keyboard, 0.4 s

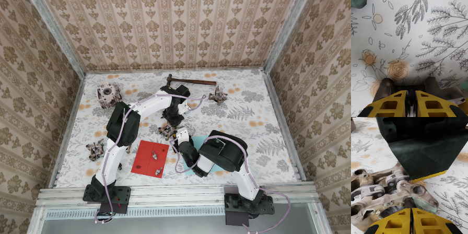R -16 909 453, -37 30 88, 92 2 38, 0. L -31 900 512, 3 100 2, 65 -1 -76, 6. Camera 946, -2 85 52, 100 3 0

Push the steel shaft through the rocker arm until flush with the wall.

L> x6
